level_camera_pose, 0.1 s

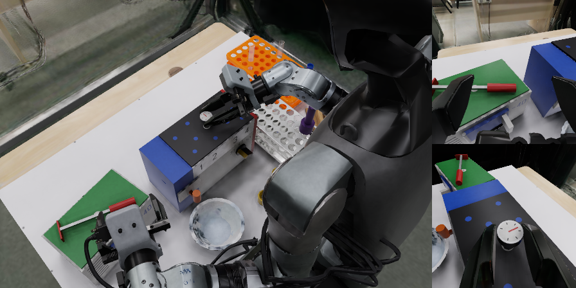R -20 599 459, -89 38 -25, -26 1 97, 25. L -152 592 258, -35 26 90, 93 -1 36, 82. Camera 773, 0 84 55, 100 0 0
R495650365411538475474501597025 L462648314465526590593499536082

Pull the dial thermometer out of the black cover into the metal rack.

R495645365411538475474501597017
